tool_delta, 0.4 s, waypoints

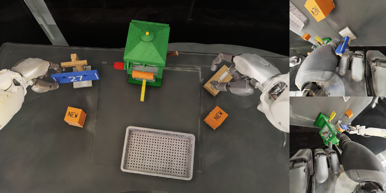R 192 674 274, -60 80 11, -13 4 -99, 30, tips -48 -74 198, -46 -112 198, -25 -77 96, -5 -80 91, 13 -87 82. L -294 839 328, 34 94 4, -12 0 99, 8, tips -40 86 191, -40 102 191, -25 77 98, -4 79 93, 14 85 83. Camera 950, 0 95 30, 100 0 0

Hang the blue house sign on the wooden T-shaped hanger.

R500500500500500500502t500500500i500500500 L502510500500501499492t500500500i500499500
